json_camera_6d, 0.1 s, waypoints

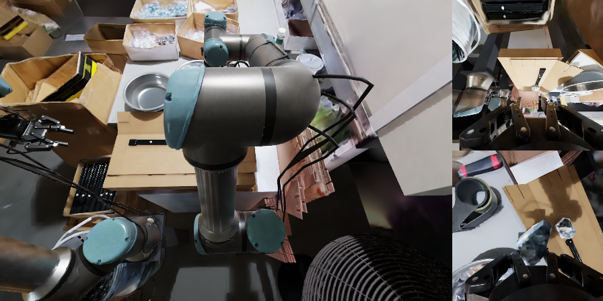R -67 -255 836, -11 56 82, -47 70 -54, 54. L -592 -47 664, 88 19 43, -2 -90 43, 50. Camera 754, 3 -43 -90
{"right": {"position": [-0.067, -0.255, 0.836], "rotation": [0.878, 0.441, -0.185, -0.465, 0.699, -0.544], "gripper": 0.054}, "left": {"position": [-0.592, -0.047, 0.664], "rotation": [-0.474, 0.388, 0.790, -0.018, -0.902, 0.432], "gripper": 0.050}}

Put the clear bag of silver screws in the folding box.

{"right": {"position": [-0.024, -0.140, 0.834], "rotation": [0.971, 0.224, -0.083, -0.230, 0.778, -0.584], "gripper": 0.014}, "left": {"position": [-0.591, -0.047, 0.664], "rotation": [-0.473, 0.388, 0.791, -0.018, -0.902, 0.431], "gripper": 0.050}}
